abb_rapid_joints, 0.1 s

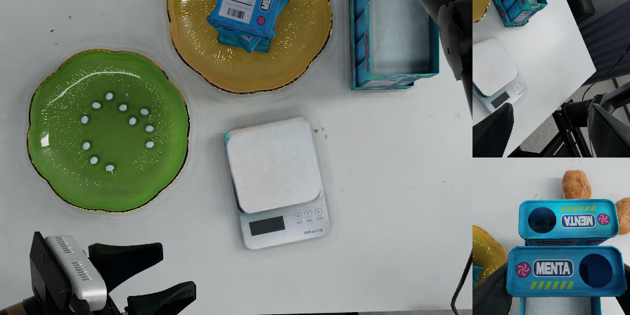R joints 9 113 -97 -9 41 13, 531 -238 189, 62 -1 -79, 2 -100 3, 80. L joints -22 57 -48 -58 54 19, 176 57 289, 23 -83 -51, -43 -56 71, 63. Camera 288 -29 805, 0 2 -100, -4 -100 -2
T_ROB_R: MoveAbsJ [9.2,112.6,-97.4,-9.3,40.5,12.7], vmax, fine, tool0;
T_ROB_R: g_MoveTo 80.1;
T_ROB_L: MoveAbsJ [-21.5,56.9,-48.2,-57.9,54.0,18.7], vmax, fine, tool0;
T_ROB_L: g_MoveTo 63.5;

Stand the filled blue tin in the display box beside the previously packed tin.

T_ROB_R: MoveAbsJ [9.2,112.5,-95.7,-9.9,37.6,13.4], vmax, fine, tool0;
T_ROB_R: g_MoveTo 73.2;
T_ROB_L: g_MoveTo 64.6;
